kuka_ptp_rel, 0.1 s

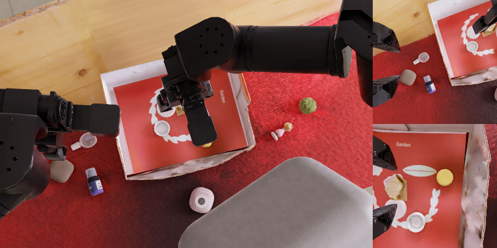R joints -68 -17 99 -72 33 -26 65, 403 -21 29, 1 -1 -100, 0 100 -1, 61. L joints -58 61 -75 -126 -22 43 -86, 379 229 182, 0 1 -100, -93 38 0, 42. Camera 152 61 1158, 18 -6 -98, -32 -95 0

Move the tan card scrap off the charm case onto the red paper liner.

R: PTP_REL {A1 -0.06, A2 -0.11, A3 -0.08, A4 0.00, A5 -0.09, A6 -0.12, A7 0.02}
R: GRIP(20.6)
